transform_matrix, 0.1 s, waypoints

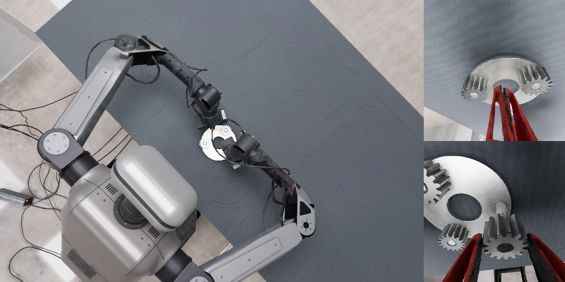R 307 -79 73, -20 5 -98, -28 -96 0, 42. L 343 29 67, -16 -27 -95, 87 -50 0, 0. Camera 267 -36 1303, 3 3 -100, 71 -70 1
right matrix: 0.939 -0.281 -0.200 0.307 -0.276 -0.960 0.055 -0.079 -0.207 0.003 -0.978 0.073; gripper: 0.042
left matrix: 0.473 0.867 -0.157 0.343 0.825 -0.498 -0.268 0.029 -0.310 -0.003 -0.951 0.067; gripper: 0.000

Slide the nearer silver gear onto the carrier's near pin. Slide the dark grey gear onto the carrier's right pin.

right matrix: 0.937 -0.285 -0.201 0.306 -0.280 -0.959 0.054 -0.079 -0.208 0.006 -0.978 0.069; gripper: 0.029
left matrix: 0.471 0.868 -0.159 0.343 0.825 -0.497 -0.268 0.029 -0.312 -0.005 -0.950 0.067
